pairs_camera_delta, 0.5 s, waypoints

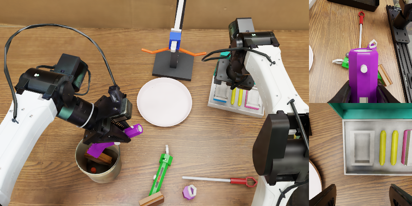R 225 -61 863, 2 27 96, 97 22 -8, 57. L -68 73 670, 76 43 49, -2 77 -64, 24. Camera 867, 1 -46 -89

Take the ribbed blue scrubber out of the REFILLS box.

R: position x=-3 y=+18 z=+31 rotation rx=-0.1 ry=+1.4 rz=+0.5 grip=+1 | L: position x=+0 y=+0 z=+0 rotation rx=+0.0 ry=-0.1 rz=+0.0 grip=-24
